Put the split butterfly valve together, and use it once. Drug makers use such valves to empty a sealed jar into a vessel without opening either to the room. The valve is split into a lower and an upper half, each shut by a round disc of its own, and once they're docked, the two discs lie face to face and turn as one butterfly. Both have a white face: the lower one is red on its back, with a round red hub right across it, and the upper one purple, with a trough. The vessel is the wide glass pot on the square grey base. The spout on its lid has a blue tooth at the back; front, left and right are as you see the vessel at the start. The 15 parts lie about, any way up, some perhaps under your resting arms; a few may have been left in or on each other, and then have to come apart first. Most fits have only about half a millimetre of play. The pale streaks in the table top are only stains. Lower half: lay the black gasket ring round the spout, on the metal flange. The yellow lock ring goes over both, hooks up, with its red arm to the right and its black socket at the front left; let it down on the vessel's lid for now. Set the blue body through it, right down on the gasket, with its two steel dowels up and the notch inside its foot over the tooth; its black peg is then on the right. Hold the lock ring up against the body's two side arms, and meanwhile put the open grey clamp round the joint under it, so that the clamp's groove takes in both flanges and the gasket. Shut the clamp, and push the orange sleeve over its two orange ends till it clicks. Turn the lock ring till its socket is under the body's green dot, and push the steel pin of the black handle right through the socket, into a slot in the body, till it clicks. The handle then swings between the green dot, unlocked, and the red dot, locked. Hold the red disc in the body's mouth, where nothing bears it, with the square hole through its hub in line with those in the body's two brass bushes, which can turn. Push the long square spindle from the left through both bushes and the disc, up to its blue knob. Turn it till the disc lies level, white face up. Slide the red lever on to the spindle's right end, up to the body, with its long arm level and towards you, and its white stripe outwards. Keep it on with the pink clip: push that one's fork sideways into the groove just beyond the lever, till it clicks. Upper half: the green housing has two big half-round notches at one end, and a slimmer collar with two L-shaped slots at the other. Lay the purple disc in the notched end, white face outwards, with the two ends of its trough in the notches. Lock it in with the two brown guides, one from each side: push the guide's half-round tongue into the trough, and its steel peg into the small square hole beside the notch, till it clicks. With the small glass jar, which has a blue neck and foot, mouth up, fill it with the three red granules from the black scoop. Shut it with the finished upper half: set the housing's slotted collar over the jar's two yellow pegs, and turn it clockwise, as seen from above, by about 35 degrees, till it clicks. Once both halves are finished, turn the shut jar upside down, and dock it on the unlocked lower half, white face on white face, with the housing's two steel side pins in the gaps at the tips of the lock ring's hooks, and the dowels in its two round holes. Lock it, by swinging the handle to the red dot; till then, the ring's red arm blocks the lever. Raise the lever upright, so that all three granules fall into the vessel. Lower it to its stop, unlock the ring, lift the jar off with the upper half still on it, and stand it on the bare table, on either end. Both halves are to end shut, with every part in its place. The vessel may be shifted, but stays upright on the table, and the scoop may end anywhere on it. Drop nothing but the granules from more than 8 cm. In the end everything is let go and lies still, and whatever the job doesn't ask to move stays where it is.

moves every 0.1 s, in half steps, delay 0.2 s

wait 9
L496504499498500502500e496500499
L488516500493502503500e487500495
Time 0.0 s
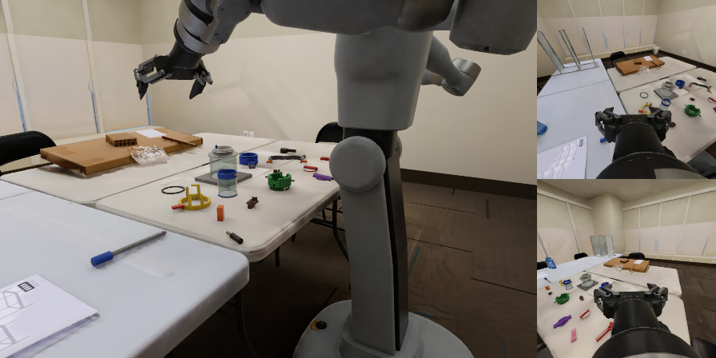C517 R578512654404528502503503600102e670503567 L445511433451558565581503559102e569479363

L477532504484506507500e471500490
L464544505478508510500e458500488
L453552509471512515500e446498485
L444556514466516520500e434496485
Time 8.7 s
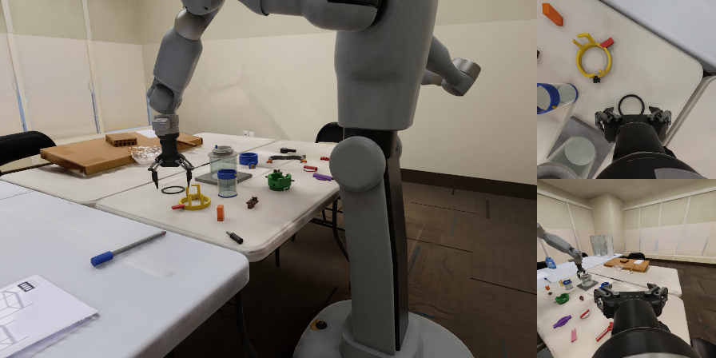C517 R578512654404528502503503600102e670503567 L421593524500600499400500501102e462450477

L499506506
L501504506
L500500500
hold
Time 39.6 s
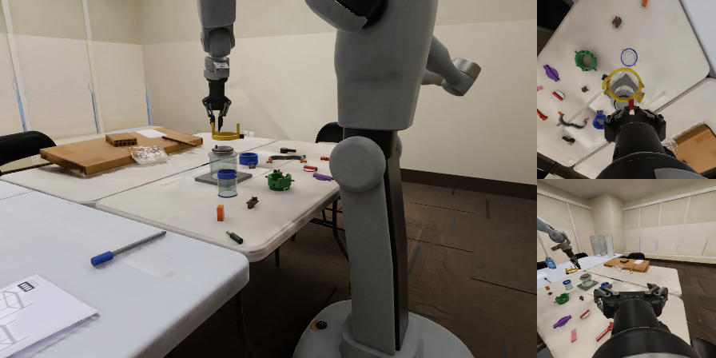C517 R578512654404528502503503600102e670503567 L456548548491597524405499470014e472411462

L507502528500516500490
L508500530500518500490
L508500530500518500490
L506500522500512500490
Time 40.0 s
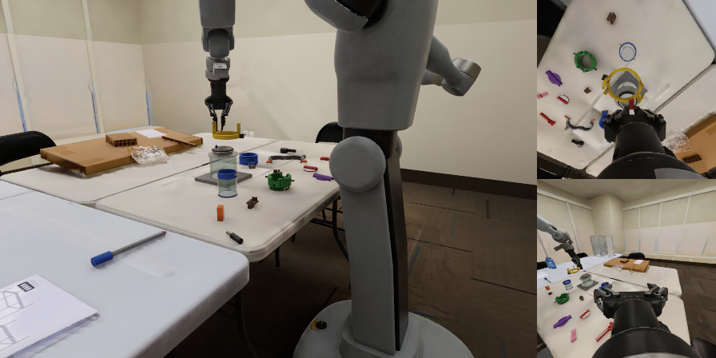C517 R578512654404528502503503600102e670503567 L458548553495597525402499481014e472413465

L506502522500512500490
L505502525500518500490
L508502530500520500490
L505502527500518500490
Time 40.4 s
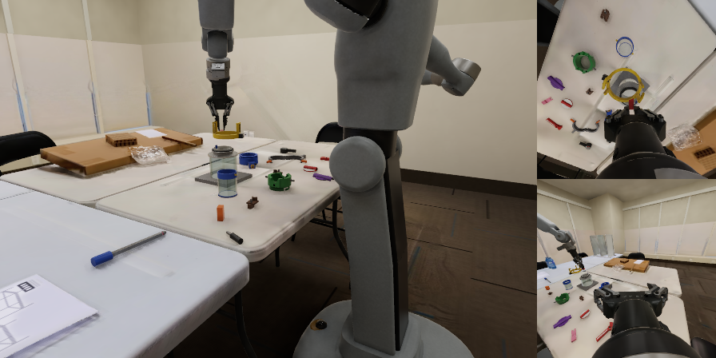C517 R578512654404528502503503600102e670503567 L460548558498597525400499492014e472415469

L507504528500520500490
L507506528500522500490
L508506530502522500490
L504502523502514500490
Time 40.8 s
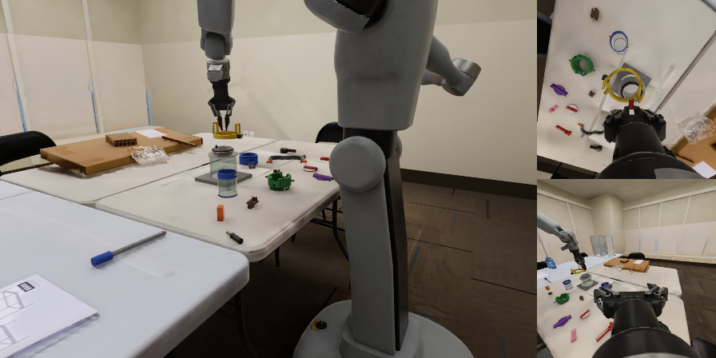C517 R578512654404528502503503600102e670503567 L461549563502597525400500508014e472417473

L504504521500518500490
L506506524500524500490
L504510523500522500490e489526512
L498506512500512502490e486524497
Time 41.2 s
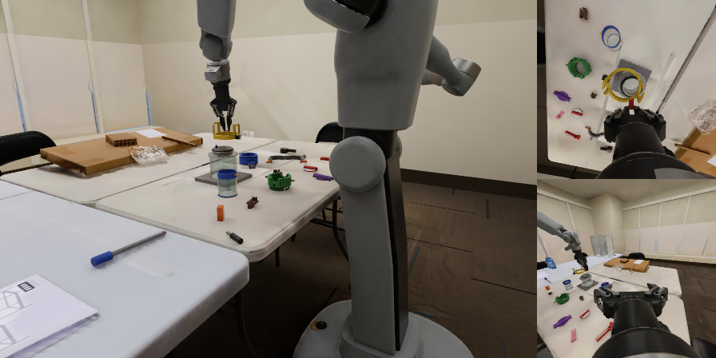C517 R578512654404528502503503600102e670503567 L463550567506597525403500523014e472419477

L502506513502514500490
L503506515502522500490
L503510515500522500490
L498508510500512500490e488524500
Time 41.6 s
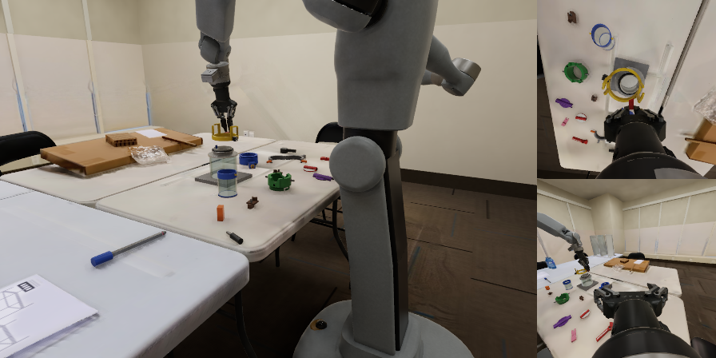C517 R578512654404528502503503600102e670503567 L464552570509597524407499536014e471423478

L497508506500510500490e483528493
L501510506500512498490
L502508511502514500490
L498508508500514500490
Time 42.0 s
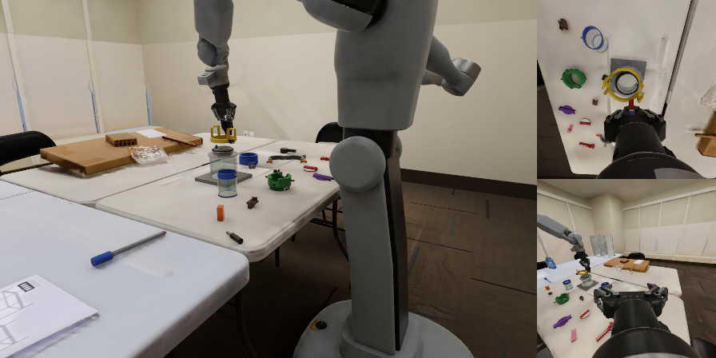C517 R578512654404528502503503600102e670503567 L464554571511597523411500546014e469428480

L498508502500508500490e485526491
L496508501e481530484
L502506502
L505506505500502500490
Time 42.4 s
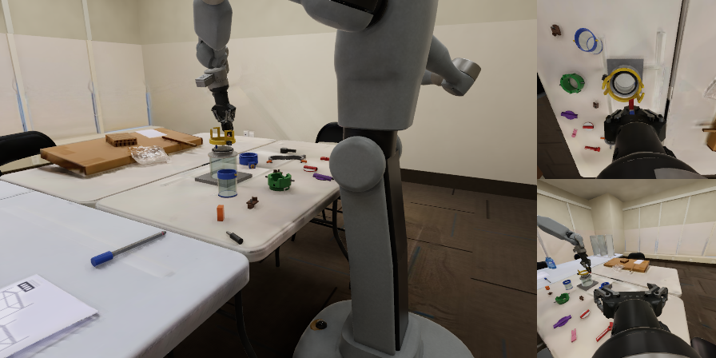C517 R578512654404528502503503600102e670503567 L464556572513597522415499553014e468431480

L502508502
L500510502e489522494
L498510502e486526489
L502508502500502498490
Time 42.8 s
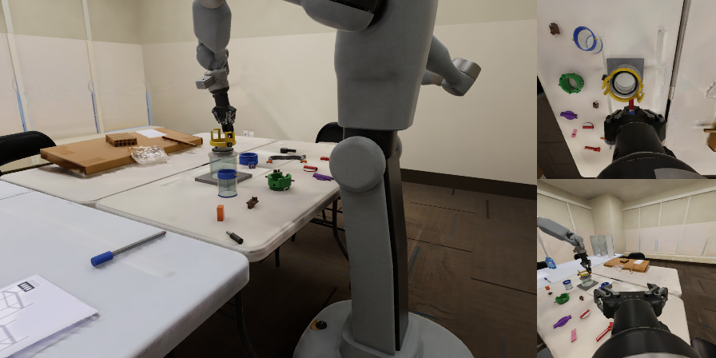C517 R578512654404528502503503600102e670503567 L465558572513597522416499554014e467433480

L501506504
L499508504
L500508502
L500506502e491516492
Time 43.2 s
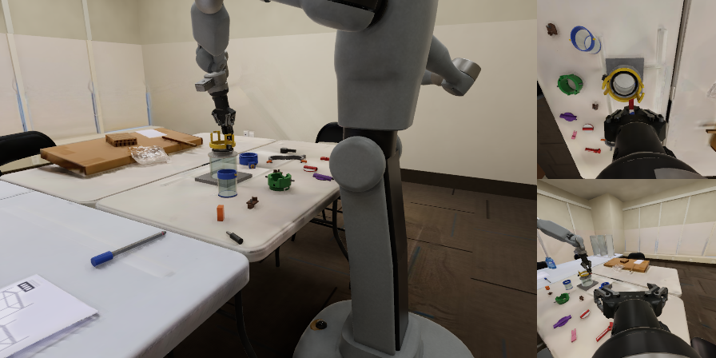C517 R578512654404528502503503600102e670503567 L465560572514597521416500555014e465437479

Le491514492
hold
hold
hold
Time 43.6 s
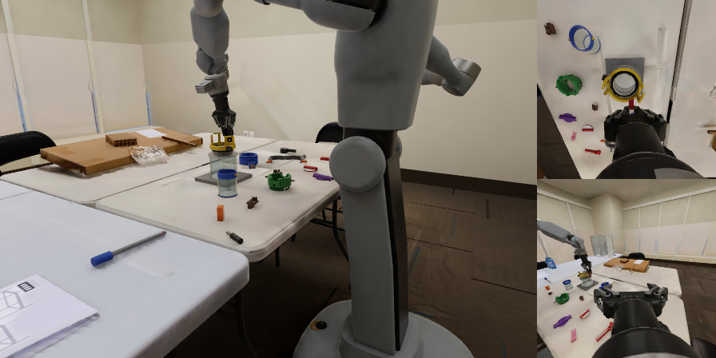C517 R578512654404528502503503600102e670503567 L465561572514597521417500555014e464439478

hold
L498500500
hold
L498502498
L500506498
L500508500
L500508500
L500506502e495512495
L500508500e493514495
L502506500
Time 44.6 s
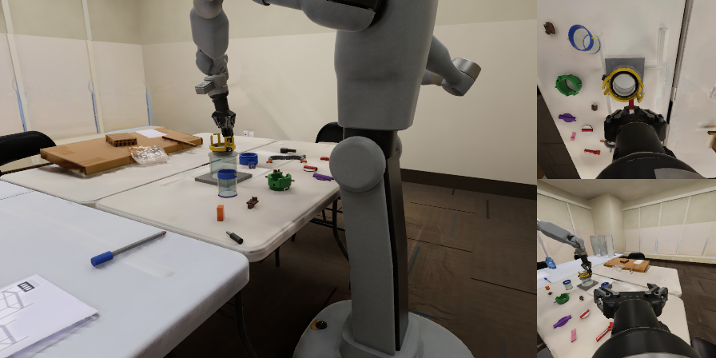C517 R578512654404528502503503600102e670503567 L464562572514597521416500555014e464440478

L500506500
L500508502
L500510500
L500510502
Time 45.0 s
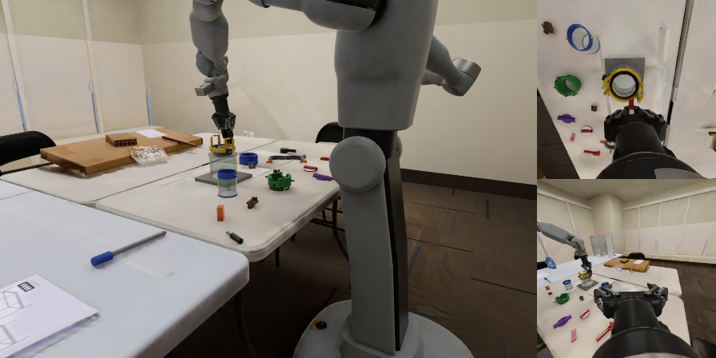C517 R578512654404528502503503600102e670503567 L464563572514597521416500555014e463442477

L500510502
L500506500
L500506500
L500506500
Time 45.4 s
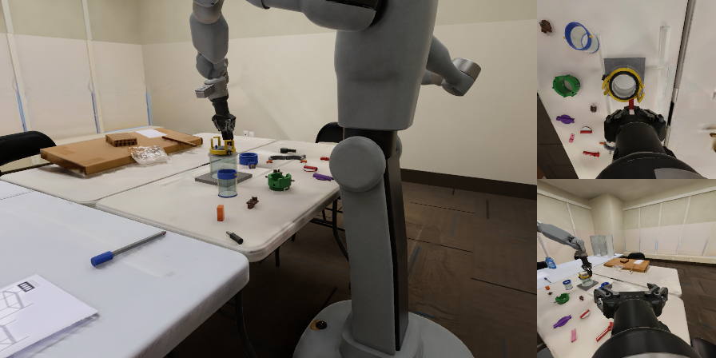C517 R578512654404528502503503600102e670503567 L464565572514597522416500555014e463443478

L500508500
L500506500e495512495
L498504500e495510495
hold
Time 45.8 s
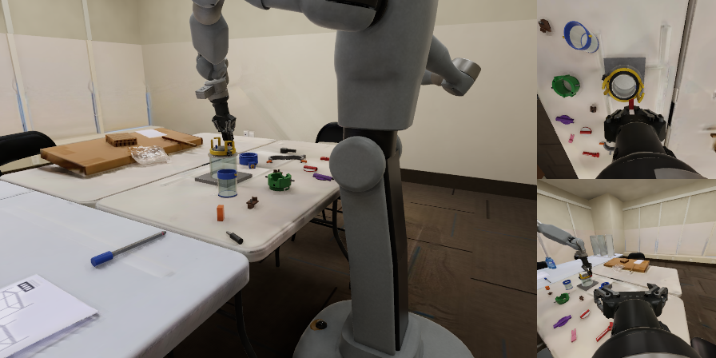C517 R578512654404528502503503600102e670503567 L464565572514597522416500555014e463444478

hold
hold
L500500500500498502517
L500500500500498502517
L502500500500500500515
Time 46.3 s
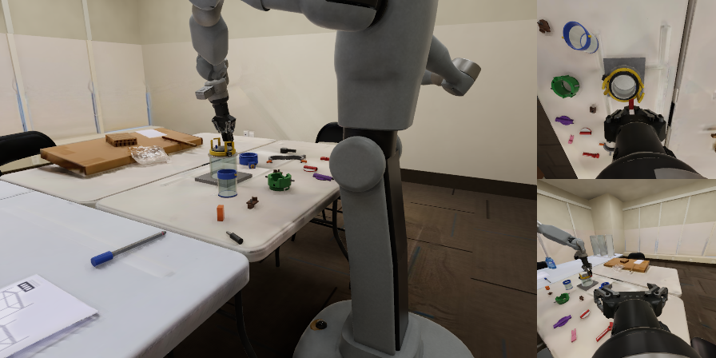C517 R578512654404528502503503600102e670503567 L464566572513597521416500555014e463445477

L502500500500500500505
hold
hold
hold
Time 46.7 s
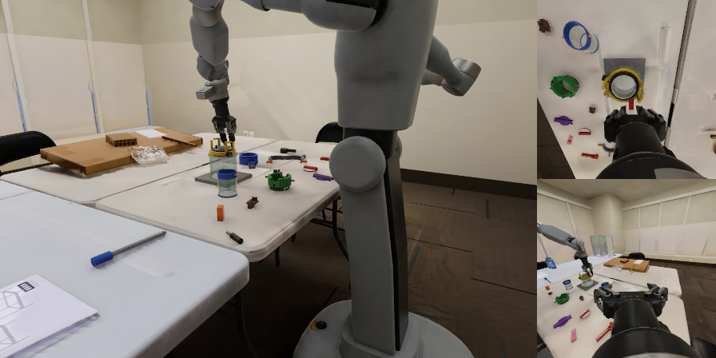C517 R578512654404528502503503600102e670503567 L464566572513597521416499554030e463444477

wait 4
L497472495500502498500
L494446491
L482414486508492502500
L485402481513484505500
L482412468519478506500
L486428458522474504500
